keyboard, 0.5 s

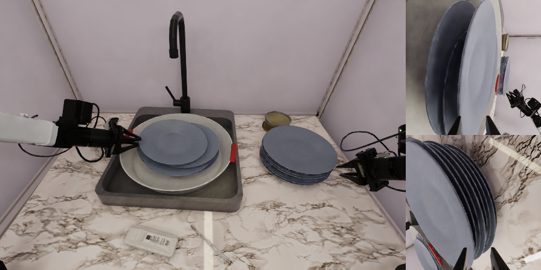R 428 464 397, -31 75 58, 31 66 -68, 23. L -213 450 500, 80 46 40, 43 -89 16, 24. Camera 563, 1 64 77, 100 -2 0

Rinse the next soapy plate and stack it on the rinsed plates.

L> f1 s1
